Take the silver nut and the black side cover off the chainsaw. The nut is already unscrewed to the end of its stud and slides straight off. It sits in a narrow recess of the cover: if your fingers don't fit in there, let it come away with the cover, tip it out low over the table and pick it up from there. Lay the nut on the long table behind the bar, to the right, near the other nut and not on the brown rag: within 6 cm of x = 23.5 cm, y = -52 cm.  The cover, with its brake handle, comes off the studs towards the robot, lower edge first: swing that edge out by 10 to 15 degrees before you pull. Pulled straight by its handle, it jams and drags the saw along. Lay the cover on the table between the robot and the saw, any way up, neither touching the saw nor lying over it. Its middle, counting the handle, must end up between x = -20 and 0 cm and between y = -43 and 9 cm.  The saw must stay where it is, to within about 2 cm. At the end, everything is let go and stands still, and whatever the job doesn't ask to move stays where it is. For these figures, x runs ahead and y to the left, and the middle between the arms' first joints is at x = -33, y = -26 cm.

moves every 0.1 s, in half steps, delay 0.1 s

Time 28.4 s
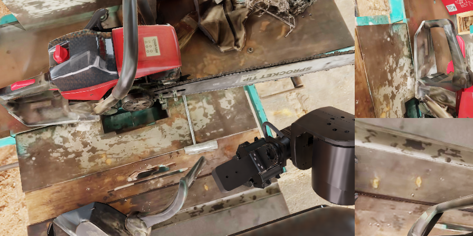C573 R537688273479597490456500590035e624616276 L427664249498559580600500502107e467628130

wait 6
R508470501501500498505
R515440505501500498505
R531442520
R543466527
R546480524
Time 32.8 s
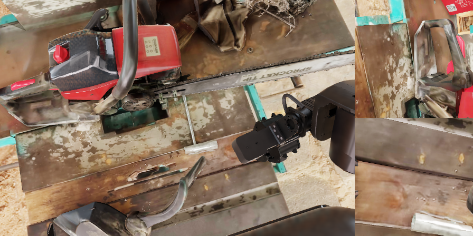C573 R547689286480598491457499590021e633608272 L427664249498559580600500502107e467628130

R502502496500500500488
R502502496500500500488
R502502496498500499488
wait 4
R497458512500502500490
R492414523500504500490
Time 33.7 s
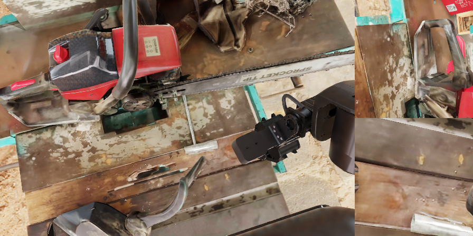C573 R547688286480597490457501590014e633608272 L427664249498559580600500502107e467628130

R485390544505506502490
R485392548505506502490
R481396557504506502490
R476400564504504502490
R475414578505506502490
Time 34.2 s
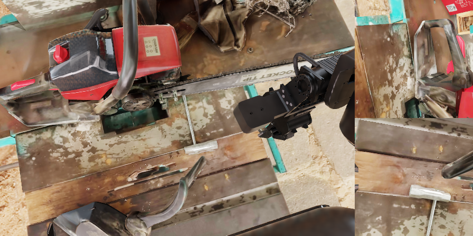C573 R544662296480597490462502592014e630601278 L427664249498559580600500502107e467628130

R474426585505506502490e469486532
R475450583504508502490e465496530
R473470576504508502490
R477480567502508501490
R479488567502508501490
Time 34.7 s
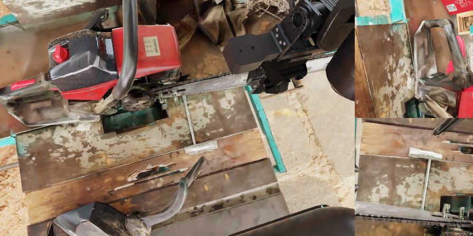C573 R539651313479597492467500594014e623598284 L427664249498559580600500502107e467628130

R480494572502508501490
R480498572501508498490
R487498545
R493498545502506501490
R499498563502508501490
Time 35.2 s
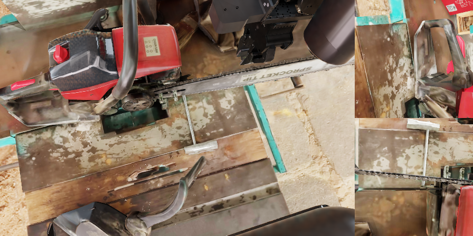C573 R535650329478597494473500596014e615598289 L427664249498559580600500502107e467628130

R499498567502508501490
R517510556502508501490
R537524549501508498490
R547532547501508498490
R544540543501506498490e508522491
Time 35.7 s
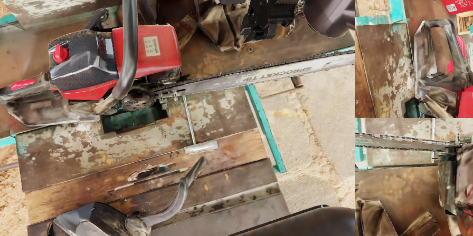C573 R538653342478597496479500598014e613598290 L427664249498559580600500502107e467628130

R543548541500508500490
R540554537500508500490
R525532522
R526530525500504500490
R533540534500504500490
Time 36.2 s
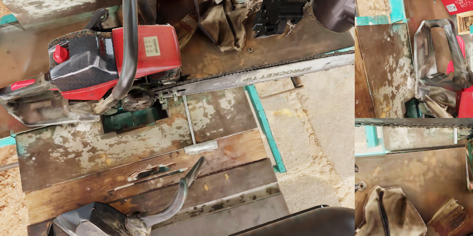C573 R547662351478597497484499599014e614603289 L427664249498559580600500502107e467628130

R543552541498508499490
R523532523
R518538519
R518552523502502501490
R526560525501506498490
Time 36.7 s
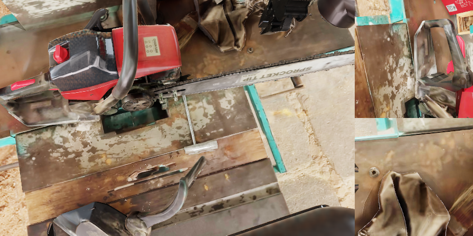C573 R554674359477597498488499599014e612606289 L427664249498559580600500502107e467628130

R514538513
R502532505
R499534506
R501538503
R501530503
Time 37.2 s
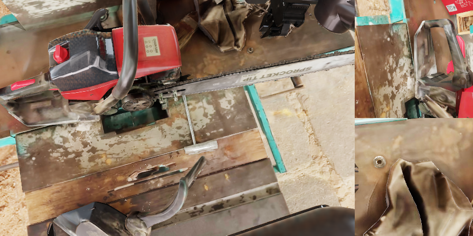C573 R556683361478597498490499599014e609609289 L427664249498559580600500502107e467628130

R501524503
R501520503
R499516502
R500514500
R499514502
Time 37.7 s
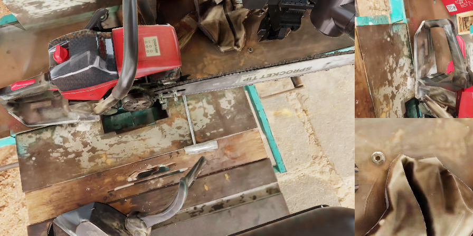C573 R556687362478597498490499599014e608611289 L427664249498559580600500502107e467628130

R499514502
R500514500
R500510500
R502506501
hold
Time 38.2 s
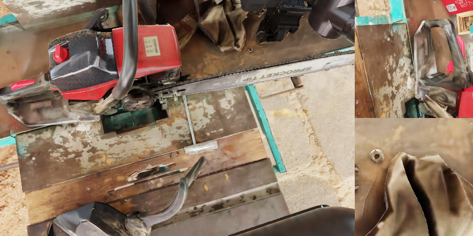C573 R556689362478597498490500599014e606612289 L427664249498559580600500502107e467628130

hold
hold
R500502500500500500520
R498500499500500500520
R498500499500500500516
R498500499500500500505
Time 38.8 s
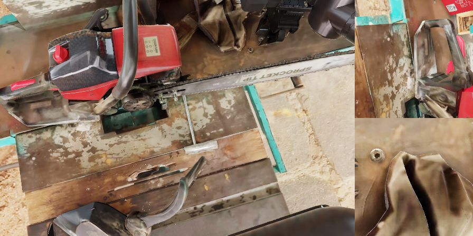C573 R556689362478597498490499599029e607612289 L427664249498559580600500502107e467628130

hold
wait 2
R504464500
R511426500
R516402507
R515400506
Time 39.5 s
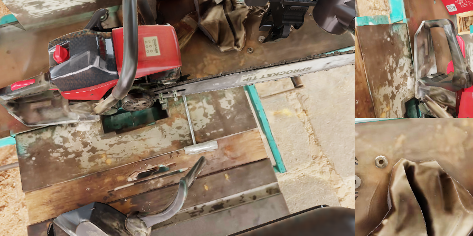C573 R558679361478598497489500599031e610608289 L427664249498559580600500502107e467628130

R514402504
R513400506
R508438506
R504474506
R504496502
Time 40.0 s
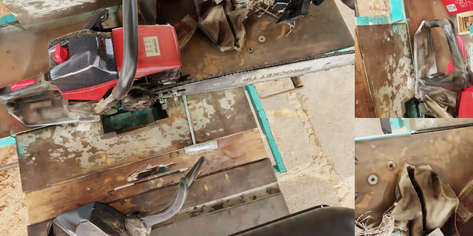C573 R560662362478597498489500599031e614601289 L427664249498559580600500502107e467628130

hold
Re499508497
Re499508497
hold
hold
hold
